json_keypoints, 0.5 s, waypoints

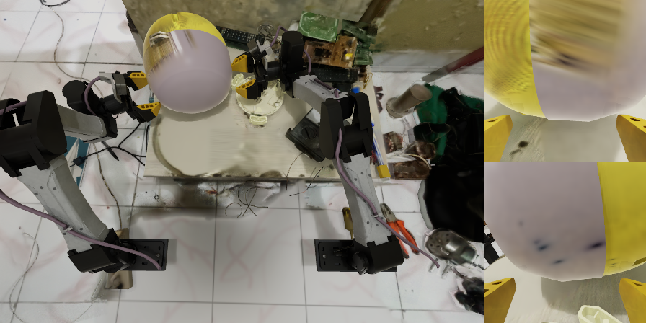R 518 16 73, -22 98 -1, 95 21 -22, 94. L 470 273 71, 37 -93 -1, -93 -37 4, 94. Camera 91 -4 644, 27 0 -96, 0 -100 0
{"right": {"points": [543.9, -101.0, 74.4, 464.0, 4.5, 85.3, 572.3, 27.9, 60.0]}, "left": {"points": [425.4, 384.8, 71.5, 417.0, 252.3, 72.9, 522.8, 294.5, 68.2]}}

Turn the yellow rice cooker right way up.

{"right": {"points": [546.8, -113.3, 93.0, 465.6, -8.4, 85.5, 576.5, 16.2, 95.6]}, "left": {"points": [429.8, 370.6, 57.6, 416.1, 238.8, 48.5, 522.7, 275.9, 64.9]}}
